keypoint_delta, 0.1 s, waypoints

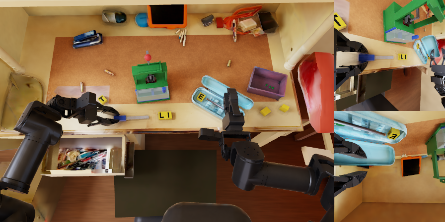R 236 873 377, 0 11 99, 7 -99 11, 36. L -205 954 304, 72 69 3, 5 -1 -100, 20. Camera 974, 0 94 33, 100 0 0

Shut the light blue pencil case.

R499499499500504500500495501 L500498501499500522501500482
